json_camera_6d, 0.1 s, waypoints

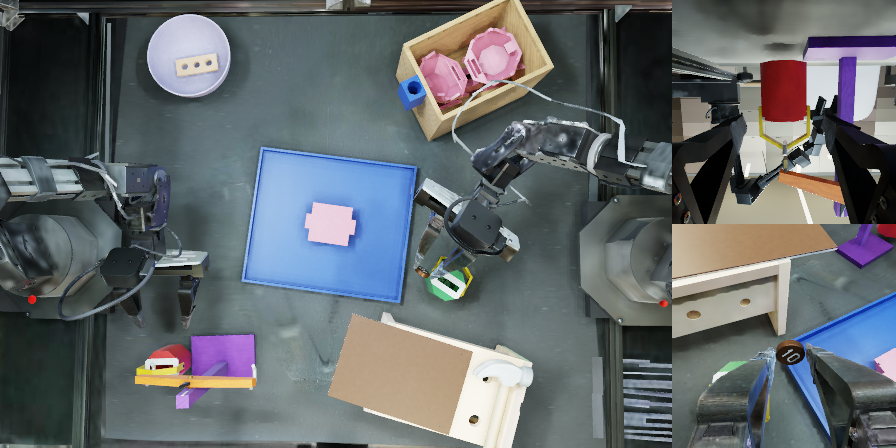R 129 62 730, -49 77 41, -83 -55 3, 22. L -262 149 777, 1 97 24, 100 0 -3, 60. Camera 853, -3 -7 -100
{"right": {"position": [0.129, 0.062, 0.730], "rotation": [-0.249, 0.329, -0.911, -0.834, -0.551, 0.029], "gripper": 0.022}, "left": {"position": [-0.262, 0.149, 0.777], "rotation": [0.034, -0.241, 0.970, 0.999, 0.000, -0.035], "gripper": 0.060}}

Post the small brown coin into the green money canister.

{"right": {"position": [0.156, 0.072, 0.726], "rotation": [-0.192, 0.162, -0.968, -0.823, -0.564, 0.069], "gripper": 0.018}, "left": {"position": [-0.263, 0.149, 0.777], "rotation": [0.034, -0.242, 0.970, 0.999, 0.003, -0.034], "gripper": 0.060}}
